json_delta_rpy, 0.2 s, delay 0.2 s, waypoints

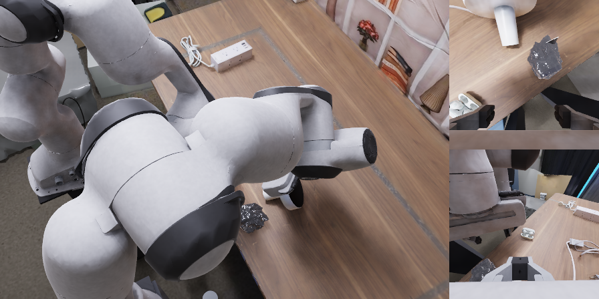R 450 -88 172, -39 54 -75, 80 60 2, 0. L 323 -64 86, 6 -5 -100, -57 -82 1, 78. Camera 140 -449 1004, 23 46 -86, 89 -46 0

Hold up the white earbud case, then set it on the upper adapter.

{"right": {"position": {"x": 10.6, "y": 42.8, "z": -32.9}, "rotation": {"roll": 2.2, "pitch": 2.6, "yaw": -6.4}}, "left": {"position": {"x": -5.2, "y": 84.9, "z": 8.2}, "rotation": {"roll": -1.2, "pitch": -2.5, "yaw": -15.5}, "grip": 0.99}}
